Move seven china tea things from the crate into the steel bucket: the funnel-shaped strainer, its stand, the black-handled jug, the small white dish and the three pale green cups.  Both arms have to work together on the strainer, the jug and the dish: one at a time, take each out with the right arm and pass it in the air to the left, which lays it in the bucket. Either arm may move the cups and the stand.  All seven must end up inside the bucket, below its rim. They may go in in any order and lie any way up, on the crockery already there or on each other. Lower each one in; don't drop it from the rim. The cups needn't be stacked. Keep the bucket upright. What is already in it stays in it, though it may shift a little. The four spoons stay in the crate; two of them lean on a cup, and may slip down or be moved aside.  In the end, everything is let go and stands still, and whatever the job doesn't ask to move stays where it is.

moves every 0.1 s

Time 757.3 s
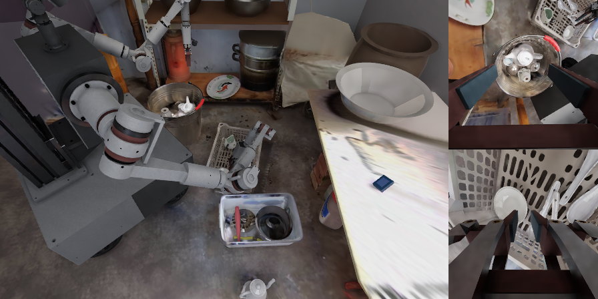C551 R508772439467594492592533520022e504686364 L450683545497596474513475404079e397655523

L536499451485528498500e512474503
L529497451485524498500e511474502
L522496454486520498500e509477501
L517495458486517498500e508479501
L511494464488513499500e507481501
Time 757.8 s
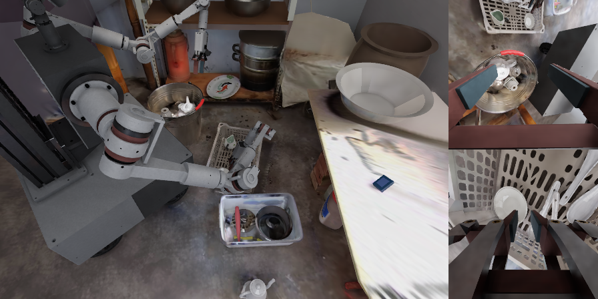C551 R508772439467594492592533520022e504686364 L464681519486586451474449418079e402643524

L507495471490509499500e505486500
L505496479492506499500e503490500
L502498488496504500500e502494500
L500499496e501497500
hold
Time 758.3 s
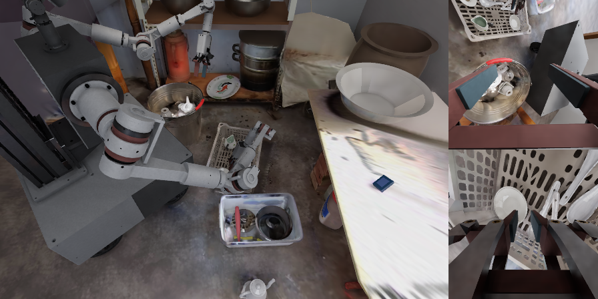C551 R508772439467594492592533520022e504687365 L466680511482582445466442426079e403638524

hold
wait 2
R499506501
R498511502
R498508501
R497509501
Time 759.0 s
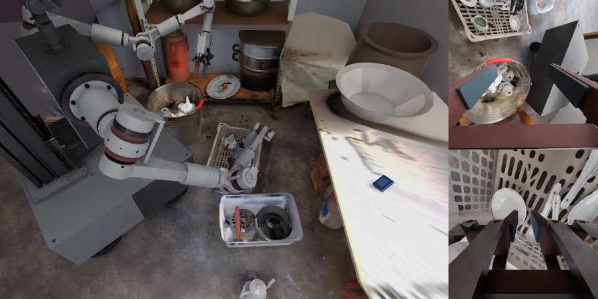C551 R507775440468594493592533520022e503687365 L466680511482582445466442426079e403638524

R497512501
R497509500
R497508500
R496511500
R495513499
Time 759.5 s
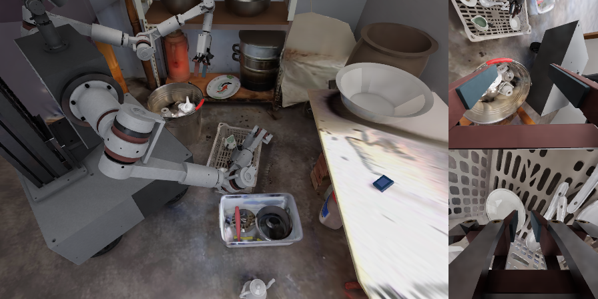C551 R506781441468594493592533520022e501688366 L466680511482582445466442426079e403638524

R495513499
R497507499500501500478
R499501499500501500478
R500500499500500500490
R500500500500500500493
